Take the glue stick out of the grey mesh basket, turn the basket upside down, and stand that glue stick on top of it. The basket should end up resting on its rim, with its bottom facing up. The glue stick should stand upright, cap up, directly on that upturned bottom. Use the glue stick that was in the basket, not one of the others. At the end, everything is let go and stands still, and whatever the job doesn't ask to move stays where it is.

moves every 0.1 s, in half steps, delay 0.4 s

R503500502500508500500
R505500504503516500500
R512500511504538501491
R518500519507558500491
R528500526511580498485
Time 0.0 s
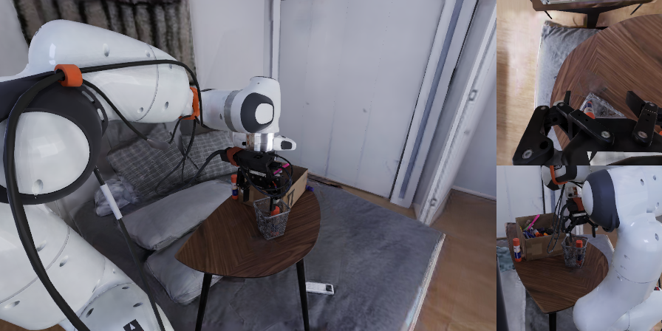C527 R504610391496598481420508559089e436522309

R536500535512594497492
R539500537512602494485
R540500540512604491492
R540502540510606490486
R537504541508606489492
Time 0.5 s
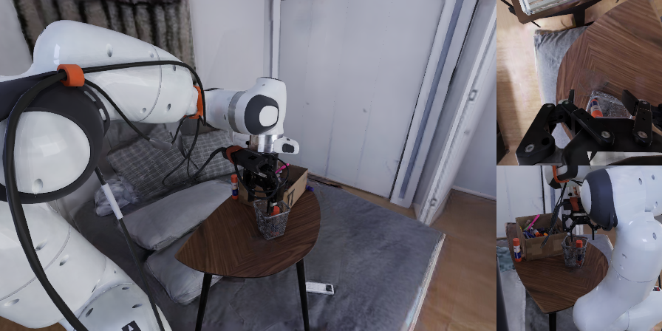C527 R506611393491599487446506584071e436522310

R535506539506608489486
R534510538504608488492
R532512534501600488489
R530512530500590490495
R525510524498570493494
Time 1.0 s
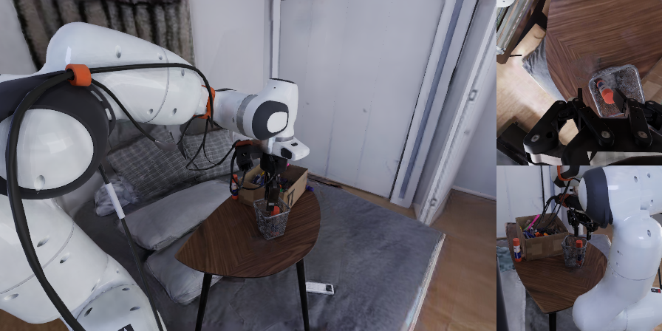C527 R513611399493600498510502599054e437522312

R524506518498552493500
R523500513498532496500
R521498508498518496500
R518496506498508496500
R516496505498504496500
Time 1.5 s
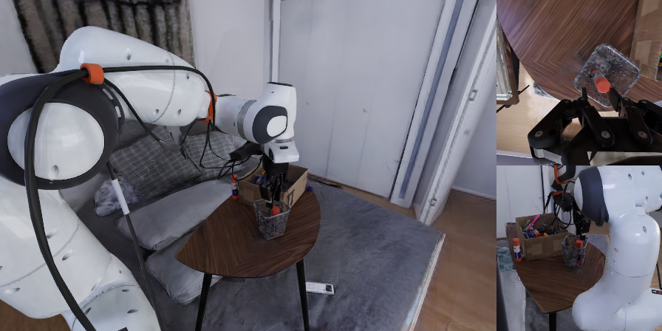C527 R516614403498600500559501581040e438522315

R514496505
R514494505
R511496506
R508498503
hold
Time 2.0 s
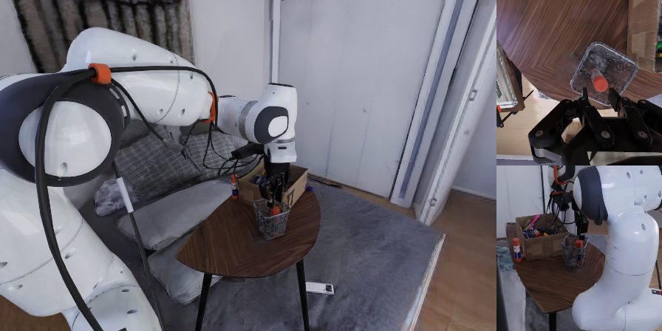C527 R517614404498600500564501577040e439522316

hold
hold
hold
hold
R497500500500508500500
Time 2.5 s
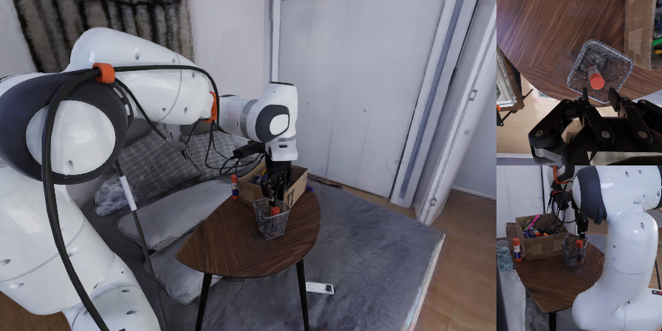C527 R518614404500600499564501576040e439522317

R499500502500514500500
R498500503500532500500
R498500506500546500500
R498510509502558501500
R499520512502564501500
R499538512502548501500
R498554509502528501500
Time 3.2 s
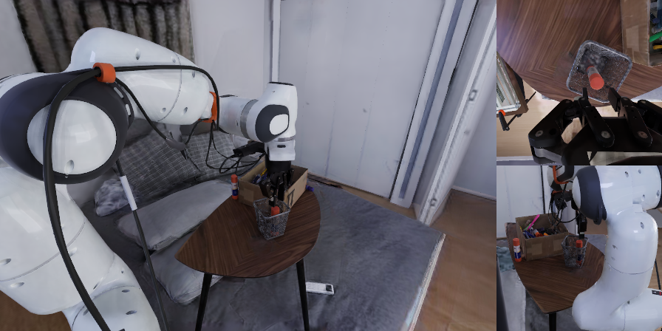C527 R518614405500600499574501567040e440522318

R496560505502514501500
R496562499502506501500
R495552496
R495544494
R495528494
